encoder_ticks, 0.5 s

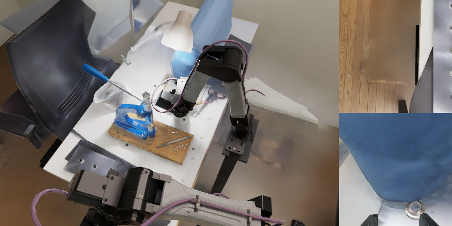R joints 8 109 34 6 59 70, 299 -337 28, 29 -83 -48, -95 -30 -5, 27. L joints 13 73 91 -79 5 10, 270 278 323, 49 2 -87, 3 -100 0, 90. Camera 53 369 977, 22 -51 -83, -92 -39 0
2135,3288,2433,2116,2723,2841,27,2197,2879,3082,1147,2109,2163,90

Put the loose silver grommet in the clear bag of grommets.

2130,3295,2419,2099,2744,2837,28,2197,2879,3082,1147,2109,2163,90
